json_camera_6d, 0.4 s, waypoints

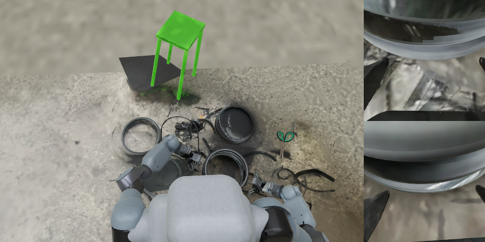R 377 374 1393, -65 -3 76, 40 -86 31, 101. L 136 281 1437, 68 52 52, -41 85 -32, 101. Camera 1460, -2 -35 -94
{"right": {"position": [0.377, 0.374, 1.393], "rotation": [-0.641, -0.507, -0.576, 0.404, -0.861, 0.309], "gripper": 0.101}, "left": {"position": [0.136, 0.281, 1.437], "rotation": [0.611, -0.002, -0.792, -0.413, 0.852, -0.322], "gripper": 0.101}}

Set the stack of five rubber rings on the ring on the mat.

{"right": {"position": [0.371, 0.377, 1.406], "rotation": [-0.639, -0.509, -0.577, 0.406, -0.860, 0.309], "gripper": 0.101}, "left": {"position": [0.143, 0.287, 1.447], "rotation": [0.608, -0.002, -0.794, -0.416, 0.851, -0.320], "gripper": 0.101}}
